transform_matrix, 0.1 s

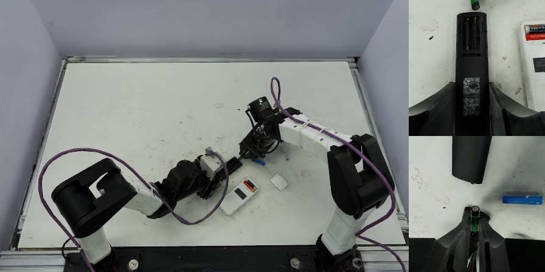R 325 -107 46, 28 16 -95, -60 -74 -30, 8. L 252 -7 19, 55 -70 -45, -79 -62 0, 40. Camera -153 26 947, 51 0 -86, -1 -100 0
right matrix: 0.751 -0.596 0.284 0.325 -0.650 -0.743 0.158 -0.107 0.117 -0.303 -0.946 0.046; gripper: 0.008
left matrix: 0.278 -0.787 0.551 0.252 -0.356 -0.617 -0.701 -0.007 0.892 -0.001 -0.452 0.019; gripper: 0.040

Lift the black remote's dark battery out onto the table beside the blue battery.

right matrix: 0.882 -0.427 0.199 0.333 -0.456 -0.879 0.137 -0.130 0.116 -0.211 -0.970 0.048; gripper: 0.000
left matrix: 0.283 -0.778 0.560 0.253 -0.358 -0.628 -0.691 -0.002 0.890 -0.005 -0.456 0.017; gripper: 0.062
